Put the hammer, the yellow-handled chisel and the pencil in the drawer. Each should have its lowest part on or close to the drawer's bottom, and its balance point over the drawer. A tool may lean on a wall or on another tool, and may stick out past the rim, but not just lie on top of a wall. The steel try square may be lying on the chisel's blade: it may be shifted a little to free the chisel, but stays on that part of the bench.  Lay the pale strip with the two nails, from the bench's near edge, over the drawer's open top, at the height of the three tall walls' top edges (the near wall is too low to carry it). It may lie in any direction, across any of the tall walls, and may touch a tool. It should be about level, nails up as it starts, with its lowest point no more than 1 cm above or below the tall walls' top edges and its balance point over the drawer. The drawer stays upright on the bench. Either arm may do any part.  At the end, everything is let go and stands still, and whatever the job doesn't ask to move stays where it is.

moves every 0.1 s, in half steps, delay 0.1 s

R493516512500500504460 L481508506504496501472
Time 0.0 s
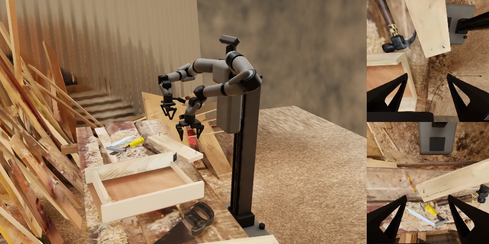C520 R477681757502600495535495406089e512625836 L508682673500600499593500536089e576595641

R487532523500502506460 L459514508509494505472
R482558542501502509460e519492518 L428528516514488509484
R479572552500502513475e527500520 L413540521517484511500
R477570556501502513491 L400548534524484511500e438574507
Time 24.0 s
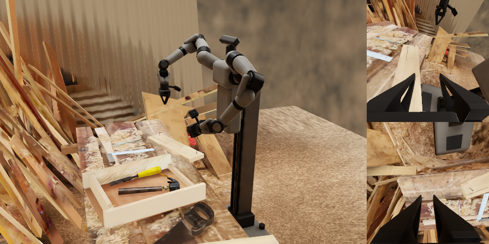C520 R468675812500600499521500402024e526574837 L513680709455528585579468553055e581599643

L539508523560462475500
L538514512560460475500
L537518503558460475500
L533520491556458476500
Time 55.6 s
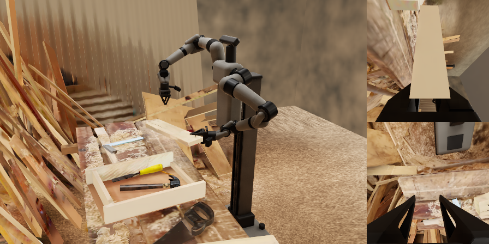C520 R468675813499600500522500402051e527575835 L508687701400502501498400499024e600634649

L420450445
L402460436500504504490e456462475
L391466426e453470478
L387466424498504506490
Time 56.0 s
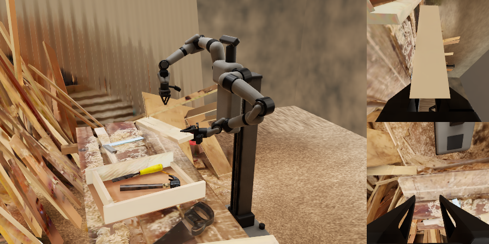C520 R468675813499600500522500402051e527575835 L493680690400503502497400499024e595627644

L386464422500504506490
L392468422
L414472409
L435476399501504503490
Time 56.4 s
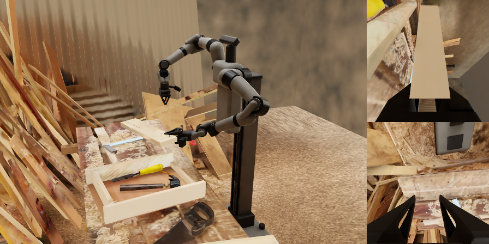C520 R468675813499600500522500402051e527575835 L471675671400501503499400501024e590628643

L482500393505504498490e572640569
L515522380507504494490e565644590
L546518357e554624597
L562510356504498500490e530590581
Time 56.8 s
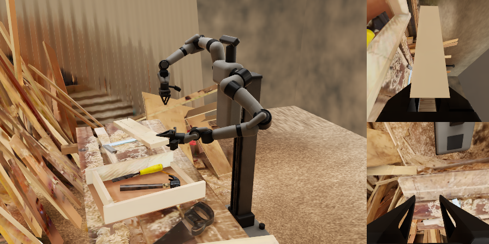C520 R468675813499600500522500402051e527575835 L467672651400500508500400501024e597647652

L564510379
L557502404506504502490
L565490398e484520515
L573482395500500504490
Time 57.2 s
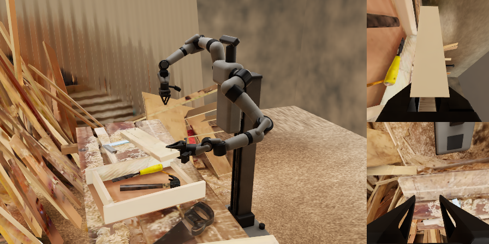C520 R468675813499600500522500402051e527575835 L481676626400502508498400500024e601658662

L587486421
L598488436502504505490e510496502
L600494449502502507490e509504510
L596510461
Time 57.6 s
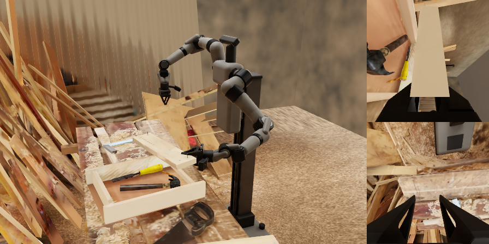C520 R468675813499600500522500402051e527575835 L500676609400503509497400500024e602657662

L563528479
L535538485
L508544495e475510499
L496544500500502506490e471510498
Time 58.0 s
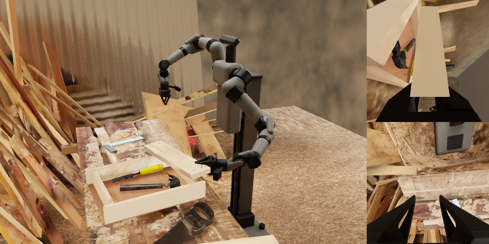C520 R468675813499600500522500402051e527575835 L513686604400504508496400500024e603657663

L485524499501500509490
L486510497501500509490
L492500493
L493494495
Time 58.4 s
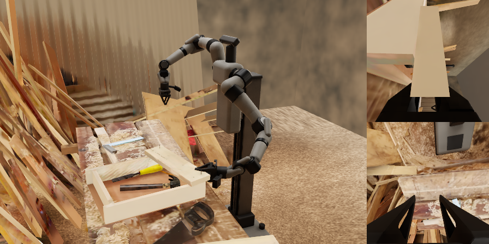C520 R468675813499600500522500402051e527575835 L513693605400501509499400499024e599658662

L494494498
L494494498
L496492499
L496492499
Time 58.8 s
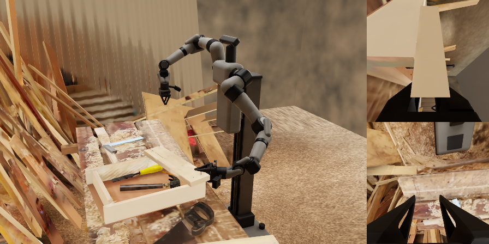C520 R468675813499600500522500402051e527575835 L513693605400500509500400499024e599658662

L496496499
L496496499
L498494499
L500496500
hold
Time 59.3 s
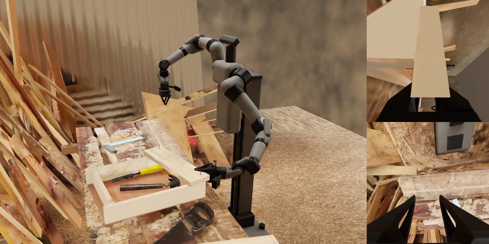C520 R468675813499600500522500402051e527575835 L512693605400500509500400499024e599658661

L501498498500500500520
L500496500500500500520
L500498500500500500519
L501510503
L503512503
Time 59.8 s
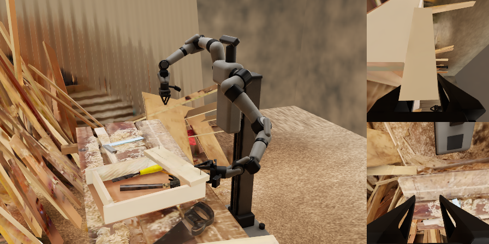C520 R468675813499600500522500402051e527575835 L512691604400498508502400499043e599658661

L503510503
L501510503
L526508499
L552506498
L579502493
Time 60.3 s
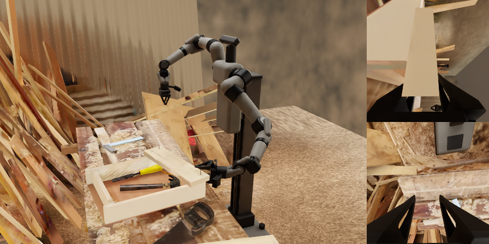C520 R468675813499600500522500402051e527575835 L514691604400499509501400500043e600657661

L593508496
L579506495
L561506497
L530504500
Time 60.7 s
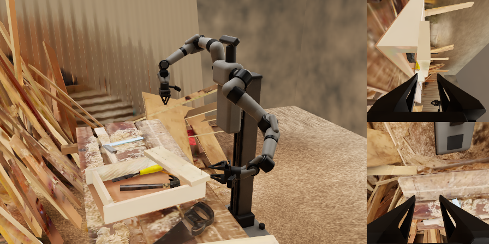C520 R468675813499600500522500402051e527575835 L529692602400499509501400500043e607655662

L513502500
hold
hold
hold
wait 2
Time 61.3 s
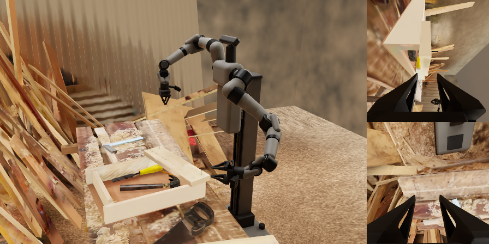C520 R468675813499600500522500402051e527575835 L531692602400500509500400500043e608654662

hold
hold
hold
hold
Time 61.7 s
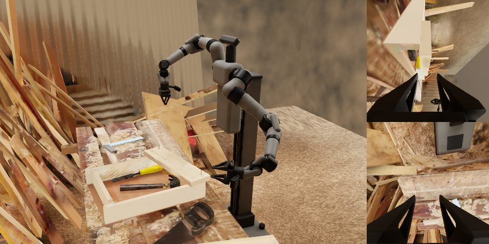C520 R468675813499600500522500402051e527575835 L532692603400499509501400500043e609654662

hold
hold
hold
hold
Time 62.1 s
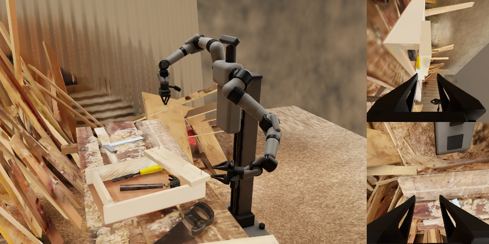C520 R468675813499600500522500402051e527575835 L532692603400499509501400500043e609654662

hold
hold
hold
hold
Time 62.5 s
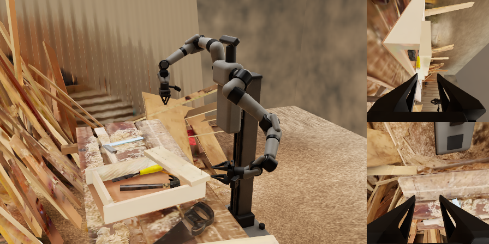C520 R468675813499600500522500402051e527575835 L532692603400499509501400500043e609654662

done
